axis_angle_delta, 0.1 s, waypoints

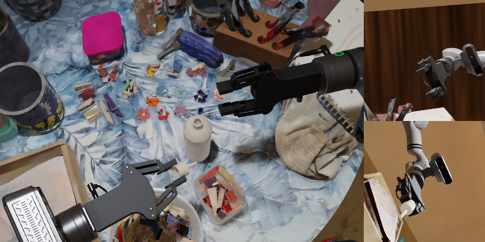R 333 -86 287, 14 99 -5, 35 0 93, 39. L 266 25 238, 15 -99 -6, -99 -15 -5, 21. Camera 147 58 797, 32 -13 -94, -36 -93 0

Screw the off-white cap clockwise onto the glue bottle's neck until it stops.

right position: -2.1 5.8 1.0; rotation: 0.16 -0.73 0.66 23.4; gripper: 3.8
left position: 0.3 4.7 5.0; rotation: -1.00 -0.03 0.06 19.4; gripper: 0.0
